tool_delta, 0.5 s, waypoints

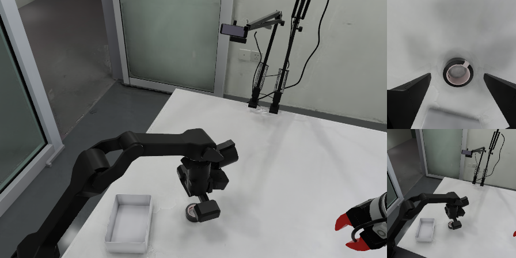R 26 770 554, -2 100 -1, 34 0 -94, 86. Camera 809, 2 65 76, 100 -3 0

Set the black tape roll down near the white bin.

R500502521500500500460
